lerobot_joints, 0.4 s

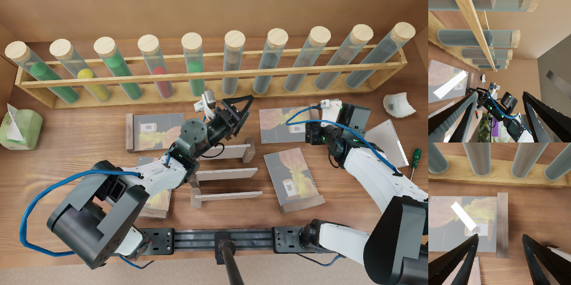R joints -11 84 36 -6 -2 -14, 338 -316 78, 58 -9 -81, 1 -99 12, 71. L joints -39 99 36 61 14 -90, 343 -64 217, 62 -78 -2, 2 -1 100, 72. Camera 62 27 786, 31 -1 -95, -2 -100 0
{"right_j1.pos": -11.0, "right_j2.pos": 84.4, "right_j3.pos": 36.5, "right_j4.pos": -6.2, "right_j5.pos": -2.0, "right_j6.pos": -14.3, "right_grip.pos": 76, "left_j1.pos": -38.5, "left_j2.pos": 99.1, "left_j3.pos": 36.1, "left_j4.pos": 61.4, "left_j5.pos": 14.2, "left_j6.pos": -90.0, "left_grip.pos": 77}

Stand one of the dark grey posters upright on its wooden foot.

{"right_j1.pos": -11.0, "right_j2.pos": 89.6, "right_j3.pos": 37.6, "right_j4.pos": -0.8, "right_j5.pos": -2.5, "right_j6.pos": -14.0, "right_grip.pos": 77, "left_j1.pos": -38.5, "left_j2.pos": 99.1, "left_j3.pos": 36.1, "left_j4.pos": 61.4, "left_j5.pos": 14.2, "left_j6.pos": -90.0, "left_grip.pos": 77}
